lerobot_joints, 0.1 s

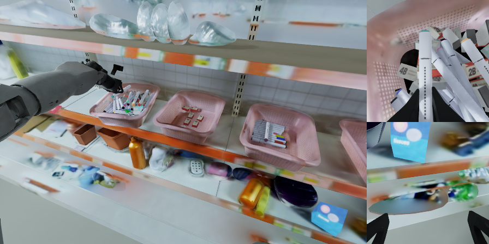R joints 5 -8 1 97 0 -40 -1, 600 -278 -201, 79 -8 -61, 1 -99 14, 89. L joints 69 80 -74 -54 69 39 23, 636 844 108, 65 14 -75, 13 -99 -7, 13. Torso joints -43. Base. Head 33 36. Camera 112 80 546, 66 46 -59, 57 -82 1
{"right_j1.pos": 5.3, "right_j2.pos": -7.9, "right_j3.pos": 0.8, "right_j4.pos": 97.0, "right_j5.pos": -0.1, "right_j6.pos": -39.9, "right_j7.pos": -0.9, "right_grip.pos": 99, "left_j1.pos": 69.4, "left_j2.pos": 79.7, "left_j3.pos": -74.3, "left_j4.pos": -54.1, "left_j5.pos": 68.5, "left_j6.pos": 38.8, "left_j7.pos": 23.3, "left_grip.pos": 15, "t1.pos": -42.9, "forward.pos": 0.0, "left.pos": 0.0, "turn_left.pos": 0.0, "pan.pos": 33.1, "tilt.pos": 36.0}

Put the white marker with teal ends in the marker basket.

{"right_j1.pos": 5.3, "right_j2.pos": -7.9, "right_j3.pos": 0.8, "right_j4.pos": 97.0, "right_j5.pos": -0.1, "right_j6.pos": -39.9, "right_j7.pos": -0.9, "right_grip.pos": 99, "left_j1.pos": 67.5, "left_j2.pos": 84.9, "left_j3.pos": -74.2, "left_j4.pos": -61.6, "left_j5.pos": 73.6, "left_j6.pos": 36.9, "left_j7.pos": 20.7, "left_grip.pos": 0, "t1.pos": -42.9, "forward.pos": 0.0, "left.pos": 0.0, "turn_left.pos": 0.0, "pan.pos": 32.9, "tilt.pos": 36.0}
